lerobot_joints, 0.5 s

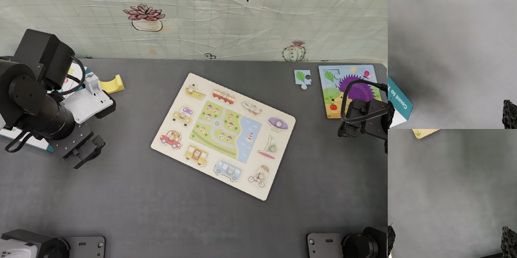R joints -2 79 58 -70 0 20, 215 -315 107, -1 1 -100, -38 -93 0, 93. L joints -13 82 58 -66 2 32, 226 251 98, 0 -3 -100, -72 -69 2, 93. Camera 82 33 627, 29 -2 -96, -1 -100 1
{"right_j1.pos": -1.9, "right_j2.pos": 78.6, "right_j3.pos": 58.1, "right_j4.pos": -69.8, "right_j5.pos": -0.2, "right_j6.pos": 20.0, "right_grip.pos": 99, "left_j1.pos": -13.5, "left_j2.pos": 81.9, "left_j3.pos": 58.3, "left_j4.pos": -65.6, "left_j5.pos": 1.7, "left_j6.pos": 32.1, "left_grip.pos": 99}

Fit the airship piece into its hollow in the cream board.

{"right_j1.pos": -1.9, "right_j2.pos": 78.6, "right_j3.pos": 58.1, "right_j4.pos": -69.8, "right_j5.pos": -0.2, "right_j6.pos": 20.0, "right_grip.pos": 100, "left_j1.pos": -10.5, "left_j2.pos": 78.5, "left_j3.pos": 57.7, "left_j4.pos": -69.5, "left_j5.pos": 0.2, "left_j6.pos": 33.7, "left_grip.pos": 100}
